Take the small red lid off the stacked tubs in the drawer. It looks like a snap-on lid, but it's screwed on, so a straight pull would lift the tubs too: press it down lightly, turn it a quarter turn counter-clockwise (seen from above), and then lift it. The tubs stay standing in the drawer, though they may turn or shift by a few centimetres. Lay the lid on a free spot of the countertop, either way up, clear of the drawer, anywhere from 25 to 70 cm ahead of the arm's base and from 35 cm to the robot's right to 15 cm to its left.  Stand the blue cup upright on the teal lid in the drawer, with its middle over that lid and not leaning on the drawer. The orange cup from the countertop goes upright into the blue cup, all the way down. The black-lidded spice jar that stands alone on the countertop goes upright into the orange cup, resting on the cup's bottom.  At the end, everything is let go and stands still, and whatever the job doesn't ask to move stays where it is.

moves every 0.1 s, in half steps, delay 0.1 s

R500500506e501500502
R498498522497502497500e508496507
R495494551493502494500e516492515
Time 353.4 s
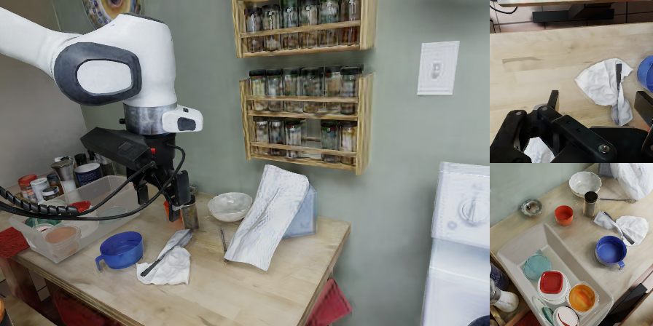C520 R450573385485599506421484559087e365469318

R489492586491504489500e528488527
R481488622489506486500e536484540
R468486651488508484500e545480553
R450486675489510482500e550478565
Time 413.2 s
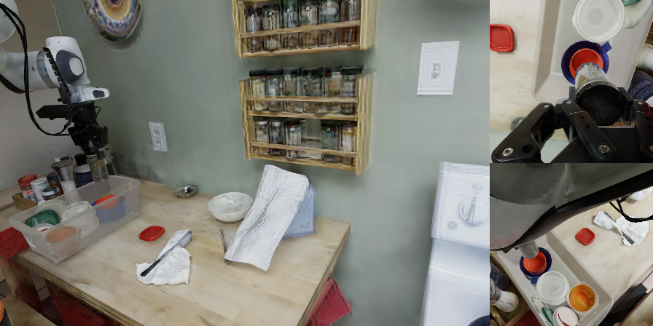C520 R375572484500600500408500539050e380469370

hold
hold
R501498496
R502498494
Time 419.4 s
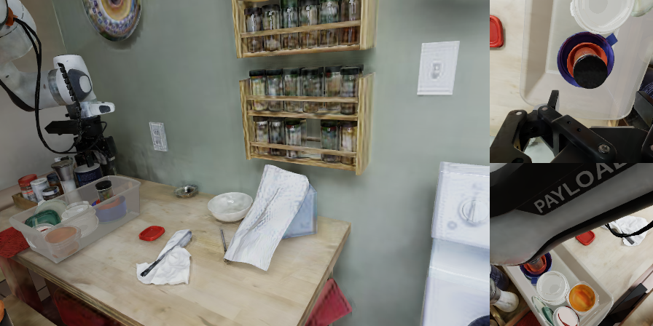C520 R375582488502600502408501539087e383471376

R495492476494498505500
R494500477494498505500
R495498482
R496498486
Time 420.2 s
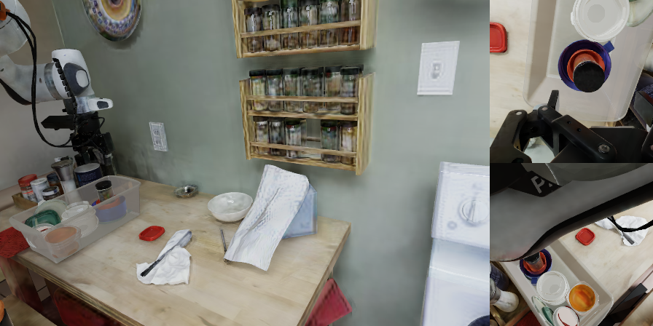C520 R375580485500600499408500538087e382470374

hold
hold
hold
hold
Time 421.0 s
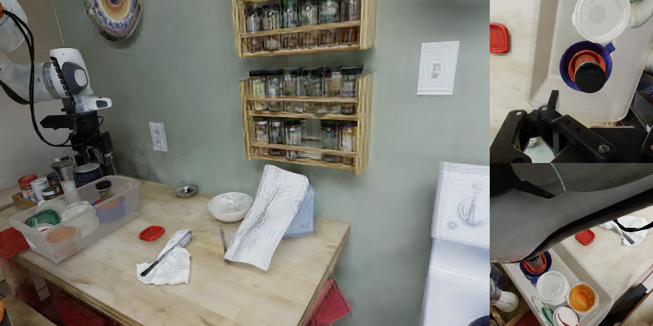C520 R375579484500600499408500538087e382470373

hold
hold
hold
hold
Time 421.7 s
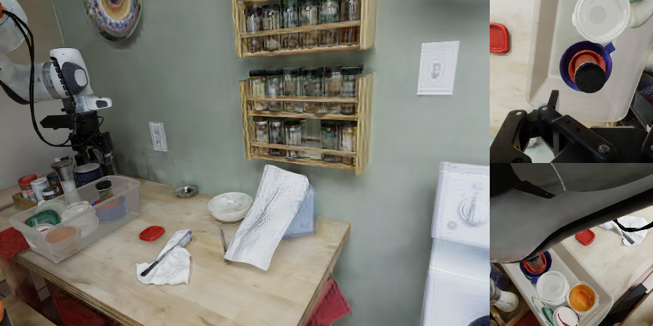C520 R375579484500600499408500538087e382470373

done
